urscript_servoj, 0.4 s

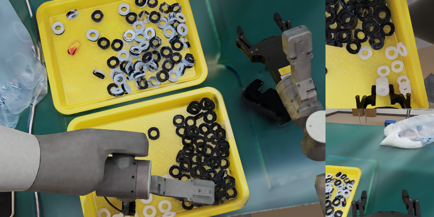R joints -19 11 2 -119 10 25 4, 465 -245 141, 95 11 -28, 12 -99 3, 70. L joints -106 16 132 -123 -80 51 -3, 220 67 38, 0 0 -100, -96 28 0, 26. Camera 122 27 1098, 23 -5 -97, -22 -97 0
servoj([-0.3399, 0.1947, 0.0276, -2.0817, 0.1696, 0.4426, 0.0701]) # right
rq_move(0) # right
servoj([-1.8528, 0.2875, 2.3028, -2.1517, -1.4002, 0.8905, -0.0476]) # left
rq_move(162) # left

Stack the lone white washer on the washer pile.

servoj([-1.8462, 0.2851, 2.3069, -2.1476, -1.3963, 0.8875, -0.0442]) # left
rq_move(115) # left
